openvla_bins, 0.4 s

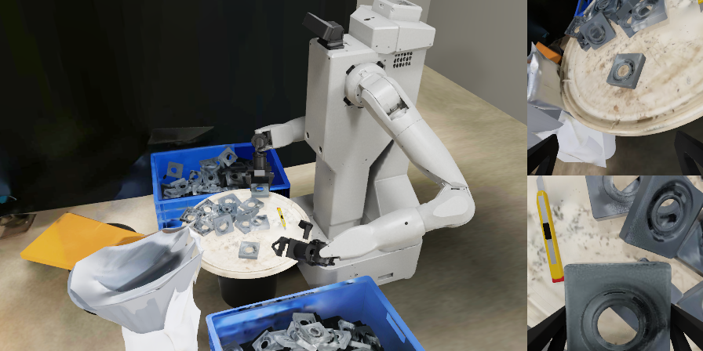R -16 56 2119, 1 97 23, -100 1 1, 75. L 72 258 1729, -56 4 83, 79 32 52, 89. Camera 1352, 0 -83 -56

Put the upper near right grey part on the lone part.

124 142 110 129 115 118 153 128 128 128 128 128 128 253
